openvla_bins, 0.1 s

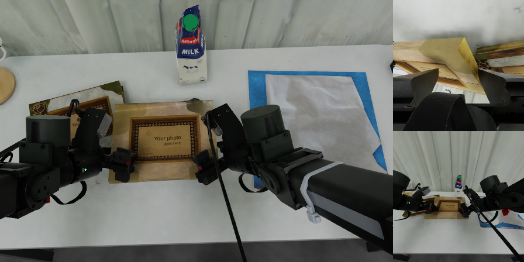R 25 45 654, -58 -4 82, -76 39 -52, 68. L -156 49 648, 43 -10 90, -90 -15 41, 65. Camera 702, -2 -44 -90

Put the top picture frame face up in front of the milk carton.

137 131 127 125 134 134 201 138 130 127 127 129 131 191
